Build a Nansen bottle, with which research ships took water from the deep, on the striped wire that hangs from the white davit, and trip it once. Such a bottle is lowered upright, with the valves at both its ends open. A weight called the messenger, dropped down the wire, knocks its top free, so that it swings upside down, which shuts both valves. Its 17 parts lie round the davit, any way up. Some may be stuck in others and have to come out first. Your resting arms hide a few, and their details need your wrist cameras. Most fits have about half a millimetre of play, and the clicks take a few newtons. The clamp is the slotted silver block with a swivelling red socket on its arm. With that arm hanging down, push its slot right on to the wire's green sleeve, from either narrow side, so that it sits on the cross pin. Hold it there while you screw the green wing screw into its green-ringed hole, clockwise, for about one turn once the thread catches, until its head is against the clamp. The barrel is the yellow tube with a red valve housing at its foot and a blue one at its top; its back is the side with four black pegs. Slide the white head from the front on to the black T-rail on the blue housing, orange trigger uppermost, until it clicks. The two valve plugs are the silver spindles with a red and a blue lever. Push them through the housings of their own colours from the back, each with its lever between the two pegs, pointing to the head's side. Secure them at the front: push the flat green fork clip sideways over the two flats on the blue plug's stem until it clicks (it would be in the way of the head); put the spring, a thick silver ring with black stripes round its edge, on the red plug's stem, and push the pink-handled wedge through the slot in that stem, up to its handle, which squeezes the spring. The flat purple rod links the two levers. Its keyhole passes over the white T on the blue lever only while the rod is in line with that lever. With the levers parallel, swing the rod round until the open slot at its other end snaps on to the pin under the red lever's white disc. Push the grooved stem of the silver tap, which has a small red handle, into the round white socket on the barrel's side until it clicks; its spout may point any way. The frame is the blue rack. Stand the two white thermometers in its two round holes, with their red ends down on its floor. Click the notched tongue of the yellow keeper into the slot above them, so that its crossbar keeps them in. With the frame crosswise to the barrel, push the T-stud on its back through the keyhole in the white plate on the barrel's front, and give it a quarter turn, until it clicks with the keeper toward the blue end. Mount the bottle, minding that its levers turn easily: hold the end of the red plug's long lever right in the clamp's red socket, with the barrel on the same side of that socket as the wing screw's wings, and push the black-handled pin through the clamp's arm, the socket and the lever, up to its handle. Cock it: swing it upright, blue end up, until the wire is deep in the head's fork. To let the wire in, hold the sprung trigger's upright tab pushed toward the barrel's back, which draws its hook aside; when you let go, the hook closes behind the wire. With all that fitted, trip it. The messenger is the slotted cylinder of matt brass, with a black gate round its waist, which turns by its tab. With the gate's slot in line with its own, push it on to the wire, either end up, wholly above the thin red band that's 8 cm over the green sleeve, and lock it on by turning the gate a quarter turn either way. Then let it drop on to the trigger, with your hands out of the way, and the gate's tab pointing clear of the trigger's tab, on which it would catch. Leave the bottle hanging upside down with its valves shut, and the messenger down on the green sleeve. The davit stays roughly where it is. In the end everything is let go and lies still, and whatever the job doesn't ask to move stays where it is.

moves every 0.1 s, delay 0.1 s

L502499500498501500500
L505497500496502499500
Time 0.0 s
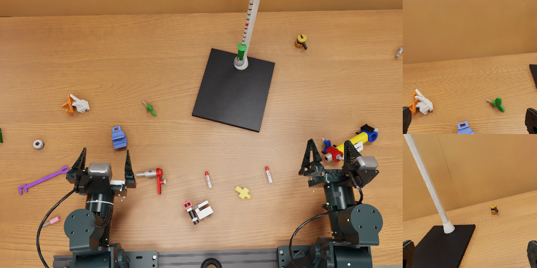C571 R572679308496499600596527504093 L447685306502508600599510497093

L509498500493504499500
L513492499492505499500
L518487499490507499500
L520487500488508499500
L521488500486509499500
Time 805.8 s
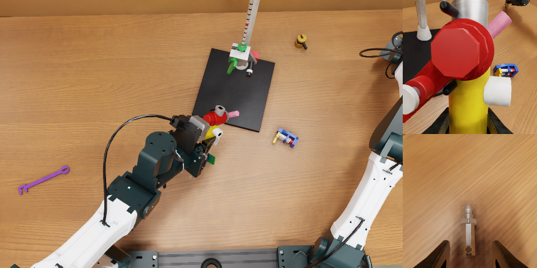C571 R653723393547570554575499434037 L506689316565545561573483434028

R503510504
R502509504
R502508504499498500500
R501506502
R499505501
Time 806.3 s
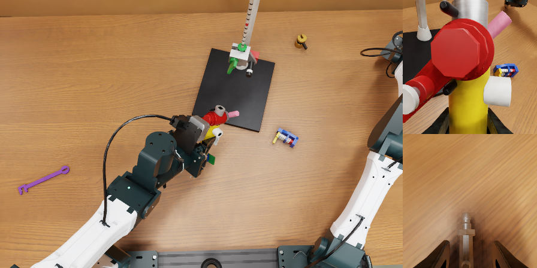C571 R654726394548570553575499434037 L506689316565545561573483434028

R499504500
R499503501
R498503501
R498503501
R498503500
R498503500
R498503500
R498503500
R498503500
R498503500
R498503500
R499503500
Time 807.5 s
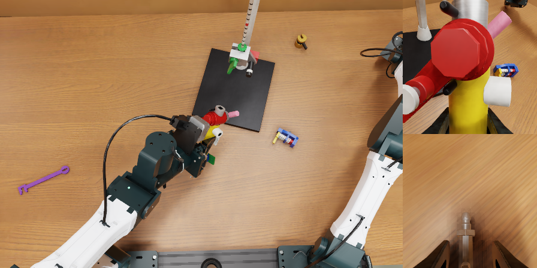C571 R654726395547570554576498435037 L506689316565545561573483434028

R499503500
R500503500
R500502500
hold
hold
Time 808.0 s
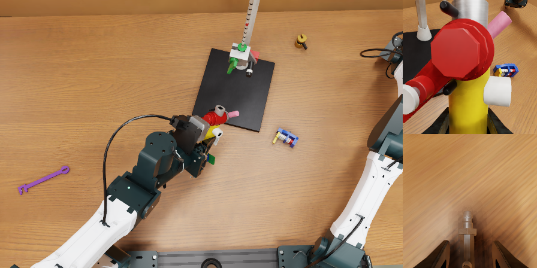C571 R654726395547570554576498436037 L506689316565545561573483434028

hold
R500500500500500500464
R500500500500500500464
R500500500500500500488
R500500500500500500491
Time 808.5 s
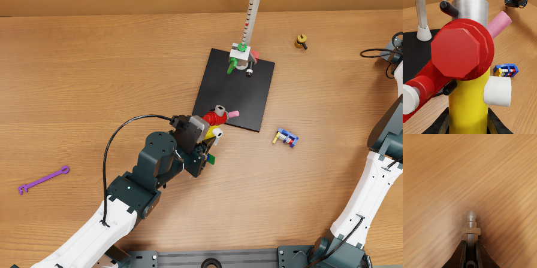C571 R654726395547570554577498436010 L506689316565545561573483434028

R500500500500500500491
R500500500500500500491
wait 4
R500490501501500500491
R501481502502500499491
R500477503
R498473503
R487473502501498501491
R476473502499495503491
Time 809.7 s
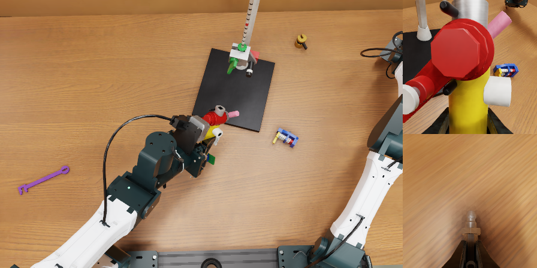C571 R654726394546572552577498436010 L506689316565545561573483434028

R465464502500492505491
R457455505502490506491
R450449506504488507491
R446447506505487508491
R448452503505488508491
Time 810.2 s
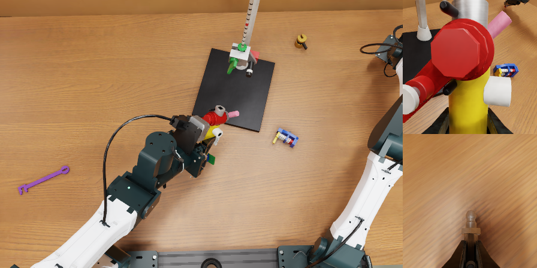C571 R642720392533578553582503443010 L506689316565545561573483434028

R449458499503488508491
R448463495502488509491
R446463494503488509491
R446462492503488509491
R445460490503488509491
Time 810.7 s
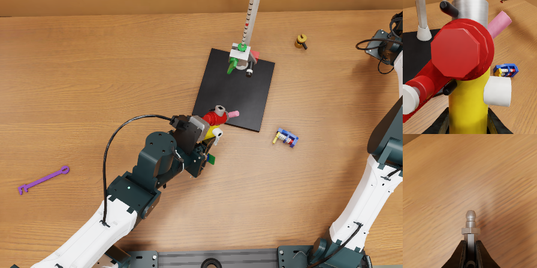C571 R626712389517581556588513454010 L506689316565545561573483434028

R446461489503488509491
R446462487503488509491
R447465485503489510491
R447466483502489510491
R447466480502489510491
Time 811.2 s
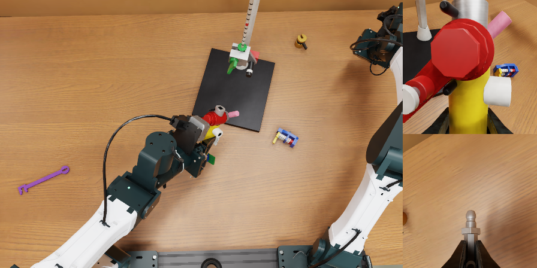C571 R610705384500583556591523465010 L506689316565545561573483434028

R448467479502489510491
R448467477502489510491
R449468476502489510491
R449469474502489511491
R450470472502489511491
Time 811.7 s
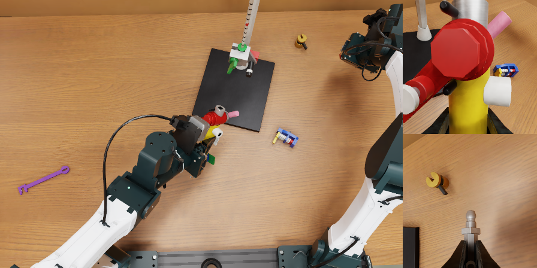C571 R595698376484583554591534475010 L506689316565545561573483434028

R462475480502492508491
R462476478501492508491
R460477474500491509491
R454476468500490510491
R463476478502492507491
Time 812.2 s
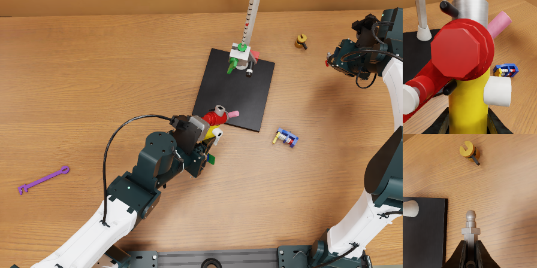C571 R583694367471582549589543482010 L506689316565545561573483434028

R464477475502492508491
R463479470501492509491
R458479464500491510491
R465479474501492508491
R465479472501492508491
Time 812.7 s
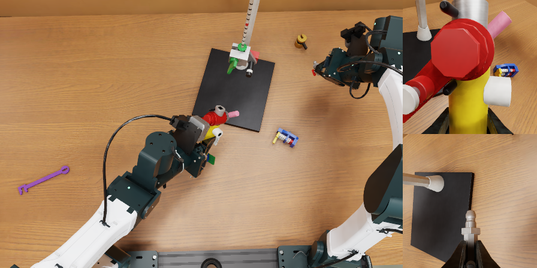C571 R573689359460579546586550488010 L506689316565545561573483434028

R464481467500492509491
R460480460499491511491
R468481471501492509491
R468482470500492509491
R466484465499492509491
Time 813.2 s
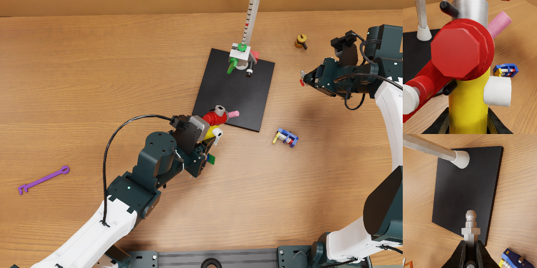C571 R564685349449576541581558493010 L506689316565545561573483434028

R462483458499491511491
R470483468501493509491
R471483467500493509491
R469486462498492510491
R465485455497491512491
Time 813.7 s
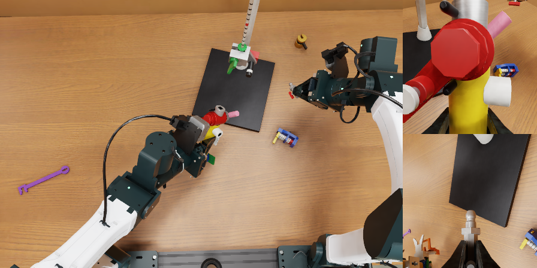C571 R555682338440572535576565497010 L506689316565545561573483434028

R473486466499493509491
R474486465499493510491
R472487460498492511491
R468487453497491512491
R475487465499493510491
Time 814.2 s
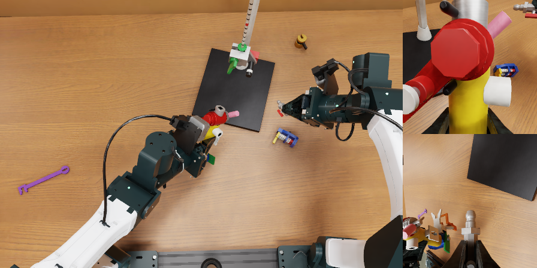C571 R547679325430566527569573500010 L506689316565545561573483434028

R476488464498493510491
R475490458496493511491
R472489452496492512491
R469487453498491513491
R467488454498491513491
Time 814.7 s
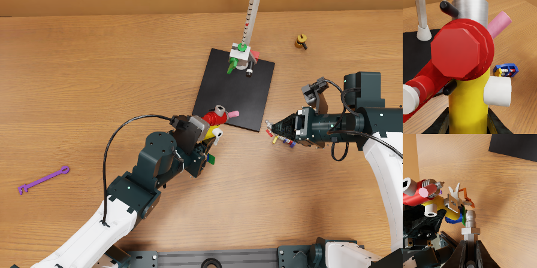C571 R540677312422559520561580503010 L506689316565545561573483434028

R474491465497494510491
R474493472497495509491
R473495476496496508491
R477497477495497506491
R480500484494499504491
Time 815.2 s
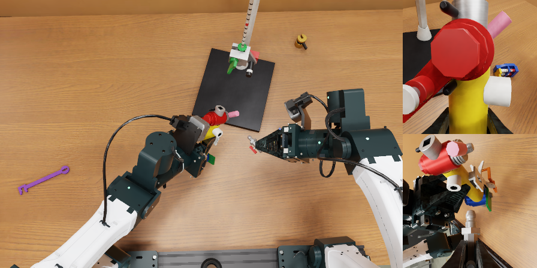C571 R530675304416552514553584507010 L506689316565545561573483434028

R482502491495500503491
R483505493494500502491
R487506492494501500491
R489506493494501500491
R490506493495500500491
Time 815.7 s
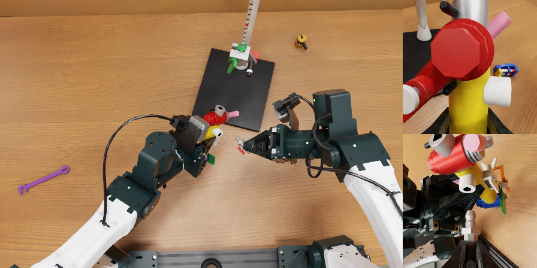C571 R524675305414550513551586506010 L506689316565545561573483434028

R490506494495500501491
R490506494496499501491
R491506494496499501491
R491505493497499501491
R493505493497499500491
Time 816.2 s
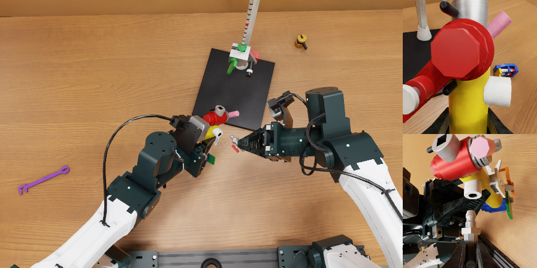C571 R522674306414549513550587506010 L506689316565545561573483434028

R495506491496499500491
R497506492497499500491
R497505492
R497505492
R497505492
R497505492
R497505492
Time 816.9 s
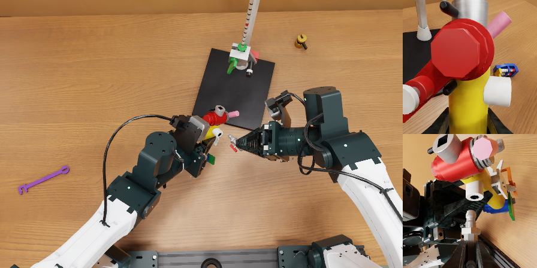C571 R521675306414549512550587505010 L506689316565545561573483434028

R498503493
R499500495
R499499497
R499498497
R499498497
R500498498
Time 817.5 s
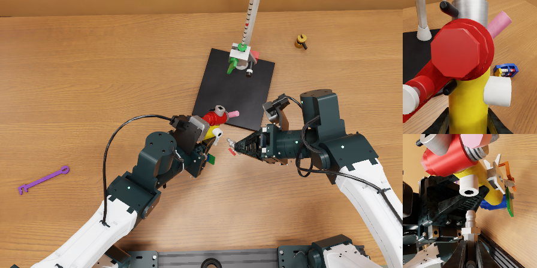C571 R520676305414549511550587503010 L506689316565545561573483434028

R500498498
R500498498
R500498498
R500498498
R500498498
R500498498
R500497498
R500498499
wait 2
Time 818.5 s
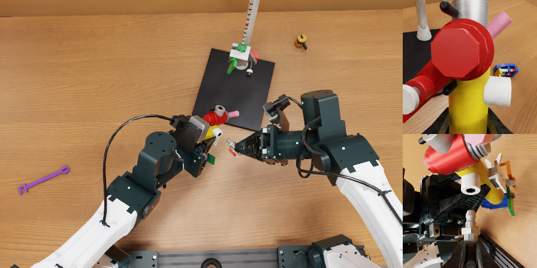C571 R520676304413549511550587503010 L506689316565545561573483434028

hold
R497501501499499500491
R495502503
R495502505
R495504507497499500491
R494505508497498499491
R493502508
R494497508
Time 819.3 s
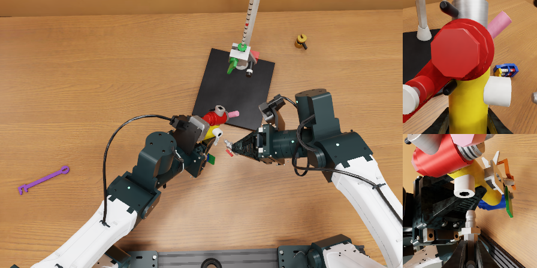C571 R519679305414550507550586501010 L506689316565545561573483434028

R496493507
R497493508
R498493507
R498493507
R498494507
R498494507
R498494507
R498494507
R498494507
R498495506
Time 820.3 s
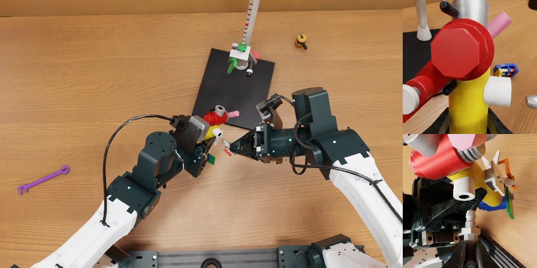C571 R518678305414550507550586502010 L506689316565545561573483434028

R499497504
R499499502
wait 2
R499499502
R498499503
R498499503
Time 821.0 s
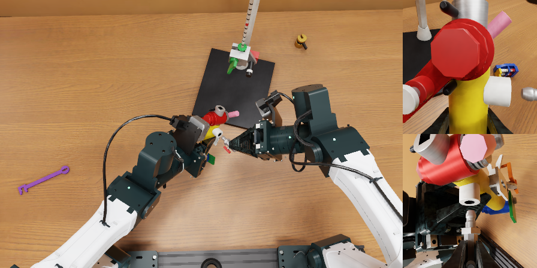C571 R518678306414550507550587503010 L506689316565545561573483434028

R499499502
hold
hold
R498501502
R497502504499500501491
R497502503
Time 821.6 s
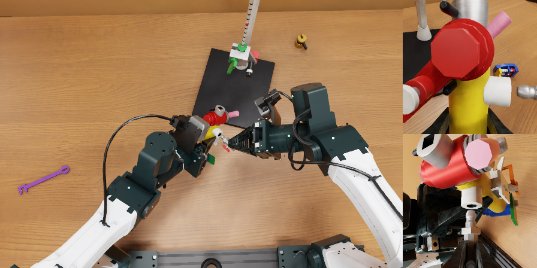C571 R517678307413549507550587504010 L506689316565545561573483434028

hold
hold
hold
hold
hold
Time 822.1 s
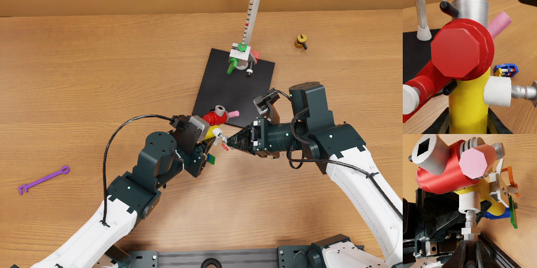C571 R517678308413549507550587502010 L506689316565545561573483434028

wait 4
R498499501
R498500502
R498500502
hold
hold
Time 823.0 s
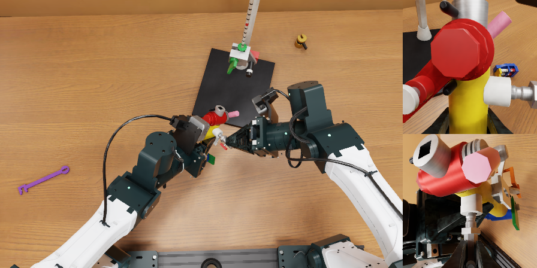C571 R516678308413549507549587502010 L506689316565545561573483434028

hold
R498501502
R496502504
R496502504501499500491
R496502505
R496502505
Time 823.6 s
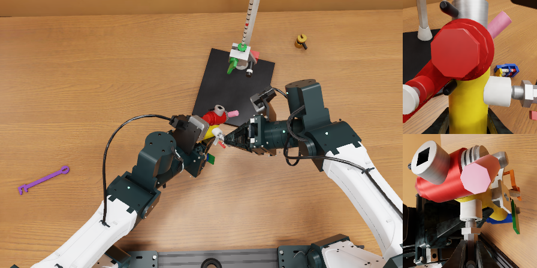C571 R515679310413549507549587502010 L506689316565545561574483435028

R496502504
R498501502
hold
hold
hold
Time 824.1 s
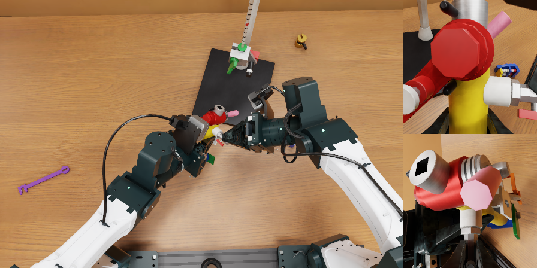C571 R514679311413549506549587503010 L506689316565545561574483435028

R500501501 L503499498500502499490
R500501502 L505499496500503499490
R500501503 L507498494500504499490
R501502503501501499491 L508497493500505498490
R501502504 L511496491500507498490
R502502504 L511496491500507498490
R502502504 L511496491500507498490
R502502504 L511496491500507498490
R502502504 L511496491500507498490
R502502504 L511496491500507498490
R501502504 L510496492500507498490
R501502504 L510496492500507498490
R501502504 L511496491500507498490
R501502504 L510496491500507498490
R503500501 L505500497499503499490
R504499499499500500491 L499504502497499501490
R504497499500500501491 L498505504497498501490
R504495500 L496505506498497501490
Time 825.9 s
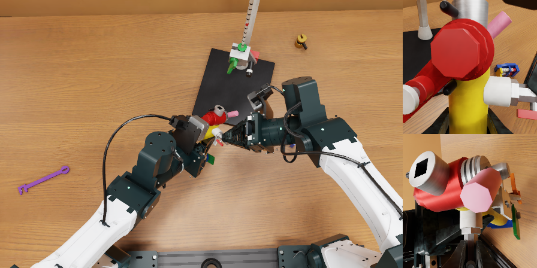C571 R514680310413549505549587502010 L506689316565545561573482434028

R503495501502500502524 L496503507499496501490
R502495500502500502524 L497503506499497501490
R503497502501500501517 L497502506499497501490
R505500502 L496502507500496501490
R508499503 L495501507500496501490
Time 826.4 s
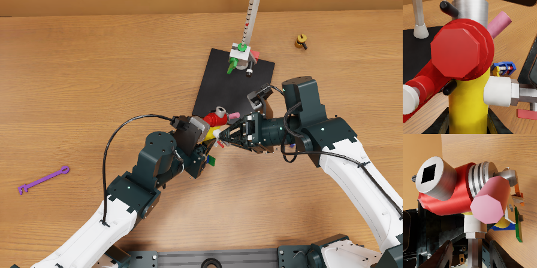C571 R514679311412548506548588503032 L507689315567545559572481433028

R511499504 L495501507500496502490
R514497506 L495501508501496502490
R515494508 L495501508501495502490
R517494508501501499500 L495500508501495501490
R518494508 L495500508501495501490
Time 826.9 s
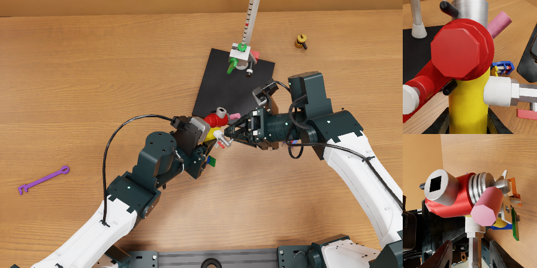C571 R517677313413549505549587500032 L507689315567545559571481433028

R522499508501502495500 L494500508501495501490
R525503509501503492500 L494500508501495501490
R529507508501505487500 L494500508501495501490
R533510506500506484500 L494500508501495501490
R534513502500507480500 L494499508501495501490
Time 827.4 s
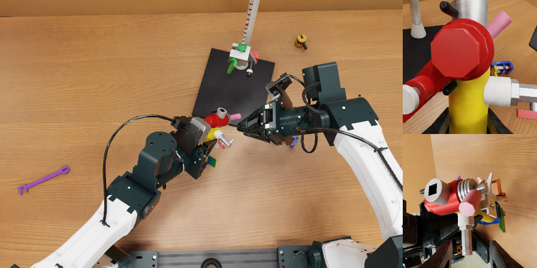C571 R526676315419558507558582495032 L507689315567545558571481433028

R535516500501507477500 L494500508501496501490
R531527493498506475500 L493494507501496500490
R528534488496506474500 L493489506500497498490
R522529488497504480500 L493488506500498497490
R520532489498506479540 L488483509497497495490
